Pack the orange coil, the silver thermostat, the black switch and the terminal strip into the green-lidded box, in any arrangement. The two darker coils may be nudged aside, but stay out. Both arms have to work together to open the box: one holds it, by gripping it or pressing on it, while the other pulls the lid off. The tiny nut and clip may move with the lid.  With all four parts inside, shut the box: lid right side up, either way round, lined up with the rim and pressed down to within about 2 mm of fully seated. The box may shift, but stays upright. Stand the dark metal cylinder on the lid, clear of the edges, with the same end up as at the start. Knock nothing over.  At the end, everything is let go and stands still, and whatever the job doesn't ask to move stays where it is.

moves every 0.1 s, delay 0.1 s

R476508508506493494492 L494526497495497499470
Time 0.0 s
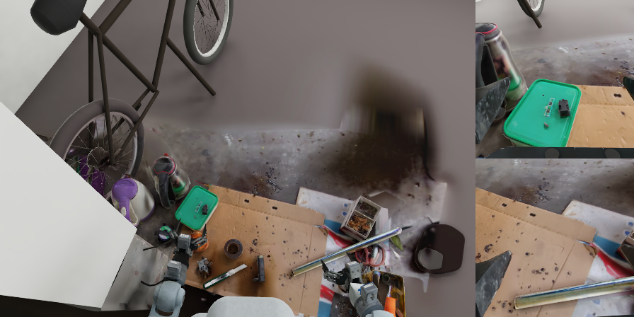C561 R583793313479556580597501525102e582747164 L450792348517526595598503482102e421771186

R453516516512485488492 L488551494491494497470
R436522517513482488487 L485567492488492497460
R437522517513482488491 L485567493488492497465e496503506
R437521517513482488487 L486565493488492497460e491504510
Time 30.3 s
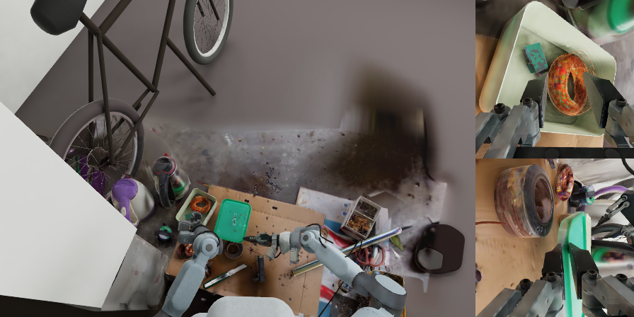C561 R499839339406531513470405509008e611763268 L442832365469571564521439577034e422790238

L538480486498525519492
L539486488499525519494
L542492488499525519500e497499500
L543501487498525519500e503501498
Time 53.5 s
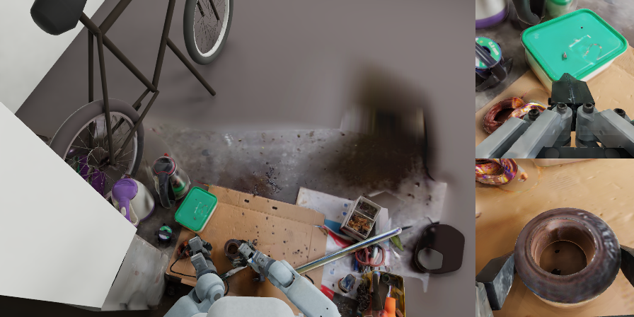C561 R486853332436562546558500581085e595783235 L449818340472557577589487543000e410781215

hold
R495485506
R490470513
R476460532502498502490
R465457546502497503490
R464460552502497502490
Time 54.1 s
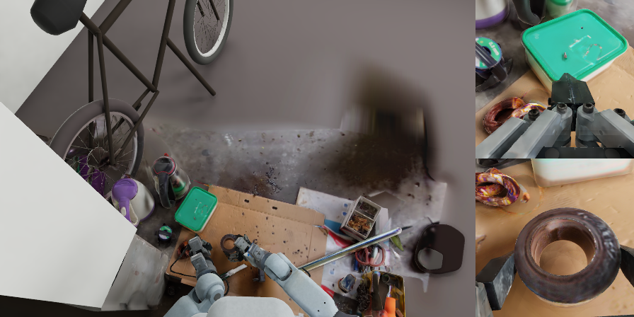C561 R480845339435562544557501582085e591784242 L449818340472557577589487543000e410781215

R465464551502497502490
R464470551501497501490
R463476552501497500490
R462483553501497500490
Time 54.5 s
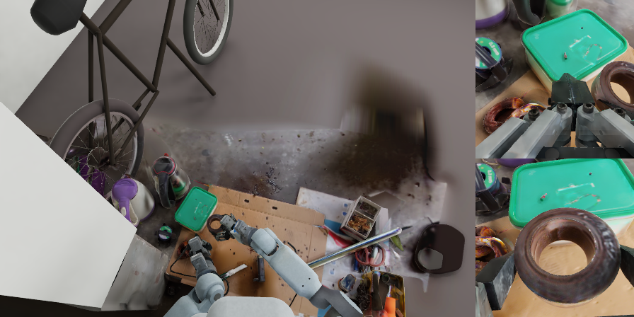C561 R465833358432561541553501585085e579785261 L449818340472557577589487543000e410781215

R462490554501497500490e466481560
R464496552500497499490e467476559
R467500551501497498490
R479507533
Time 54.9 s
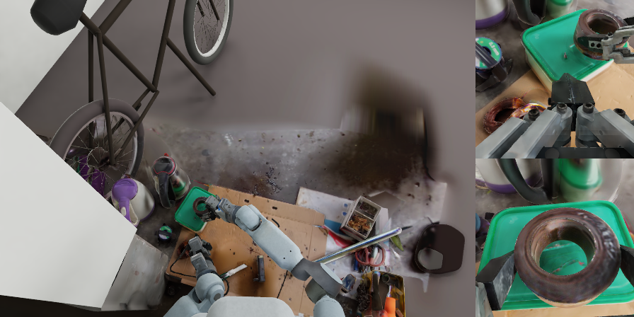C561 R449830377430561538548500588085e565779282 L449818340472557577589487543000e410781215

R492514516
R500517505e499492510
R499510502e503491511
R499502503
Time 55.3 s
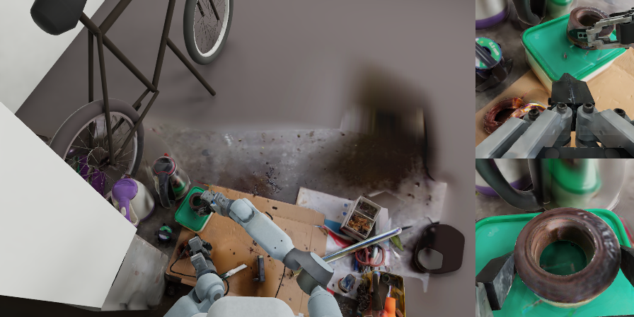C561 R445835382430561537548501588085e559775289 L449818340472557577589487543000e410781215

R500501503
R499499503500500500517
R500499502500500500517
R500498502500500500515
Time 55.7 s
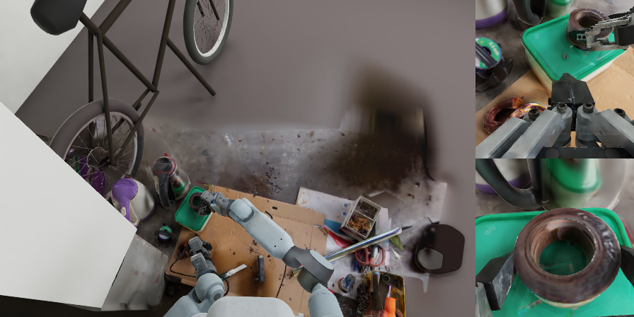C561 R445836383430561537547500588091e559774291 L449818340472557577589487543000e410781215

R500500500500501500506
hold
Re502498502
Re502497503
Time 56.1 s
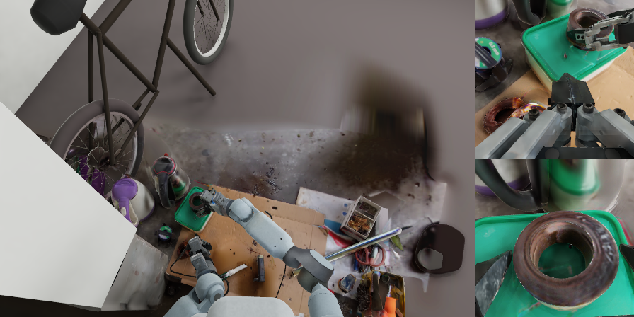C561 R444835383430561538548500588101e559774291 L449818340472557577589487543000e410781215

R502501501
hold
hold
hold
hold
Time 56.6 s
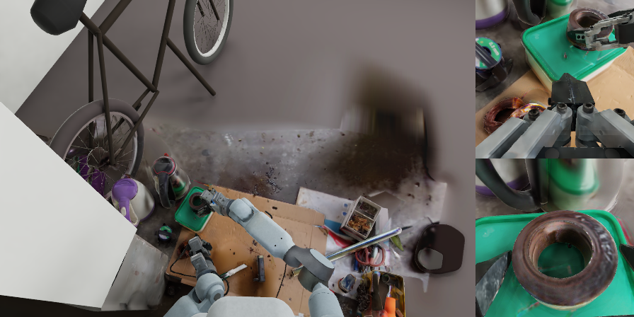C561 R445836383431561538548499588101e560773291 L449818340472557577589487543000e410781215

hold
hold
R509485495
R519471489
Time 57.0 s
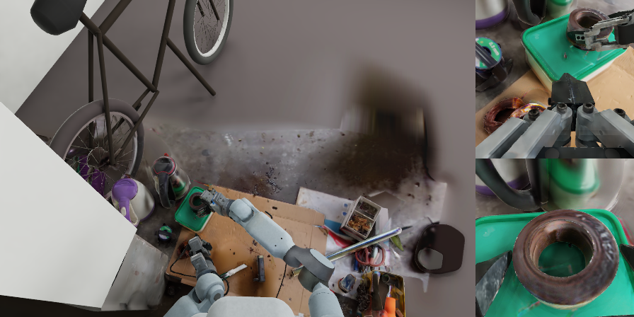C561 R445835383431562538548500588101e562773291 L449818340472557577589487543000e410781215

R525459486
R525455483e542491496
R519461486e536488500
R514471490
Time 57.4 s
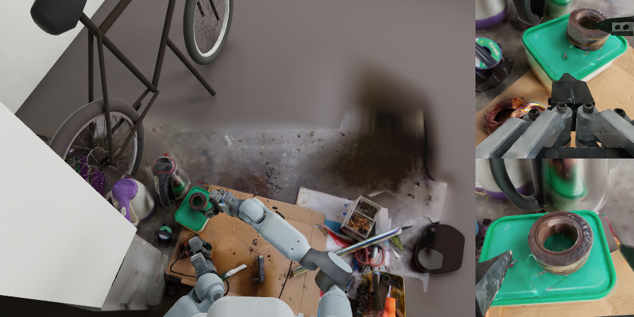C561 R456821378431562538549500587101e575772289 L449818340472557577589487543000e410781215

R504485492
R501495498
hold
hold
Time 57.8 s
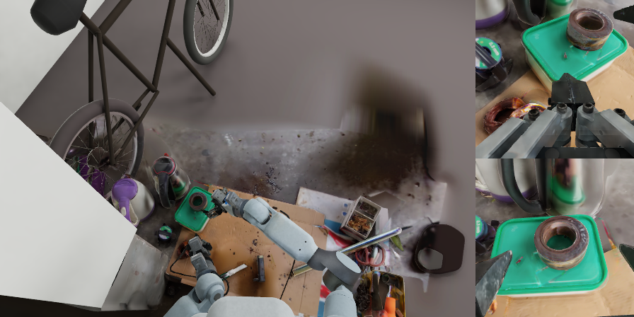C561 R458816376431561538548499588101e580770289 L449818340472557577589487543000e410781215

hold
hold
hold
hold
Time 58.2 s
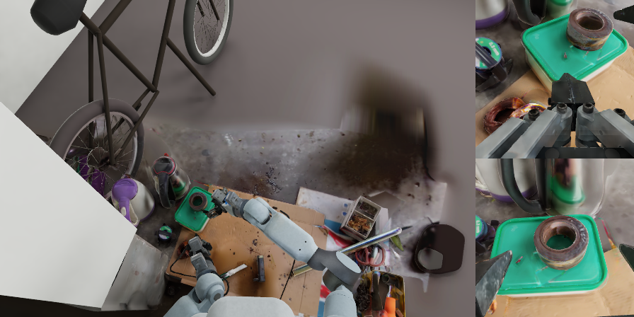C561 R458816376431561538548499588101e580770289 L449818340472557577589487543000e410781215

hold
hold
hold
hold
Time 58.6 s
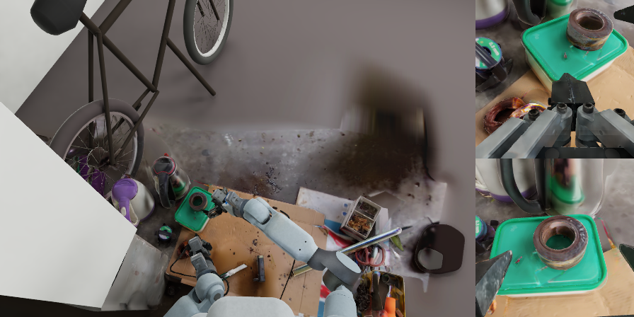C561 R458816376431561538548499588101e580770289 L449818340472557577589487543000e410781215

hold
hold
hold
hold
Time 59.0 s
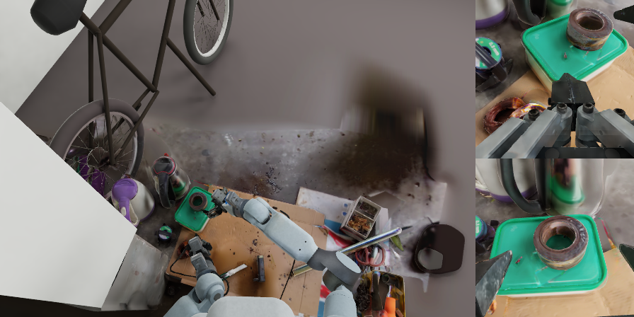C561 R458816376431561538548499588101e580770289 L449818340472557577589487543000e410781215

done
